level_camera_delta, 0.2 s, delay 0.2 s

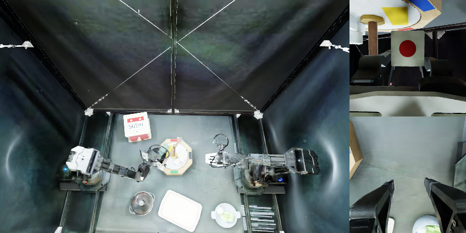R 238 1095 259, 3 98 18, 100 -1 -8, 46. L -66 1128 330, 52 38 77, -83 0 56, 35. Camera 1247, 1 90 44, 100 -1 0

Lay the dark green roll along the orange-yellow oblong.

R500500500500500500499 L512517510500497500489
